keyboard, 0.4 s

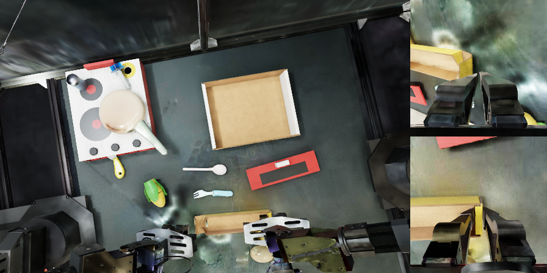R 173 750 -164, 8 100 1, 99 -8 8, 8. L -48 727 -185, 45 89 3, -89 45 -6, 0. Camera 767, 0 100 7, 100 0 0

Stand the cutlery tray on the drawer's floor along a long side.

R> x8 L> d17 r8 w1 l1 z15
